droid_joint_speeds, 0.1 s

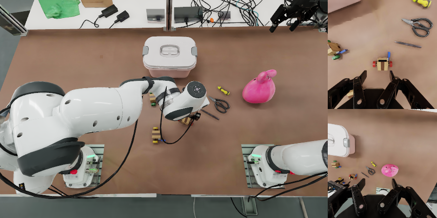R joints 8 -3 -2 -99 2 89 0, 511 -461 428, -13 2 -99, 10 -99 -3, 84. L joints -74 28 5 -106 -4 134 -46, 224 -74 108, 0 0 -100, -37 -93 0, 71. Camera -8 36 932, 32 1 -95, -1 -100 -1

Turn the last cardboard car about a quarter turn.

[0.00, 0.00, 0.00, 0.00, 0.00, 0.00, 0.00, 0.00, -0.09, 0.02, 0.10, 0.02, -0.07, -0.01, 0.03, 0.14]
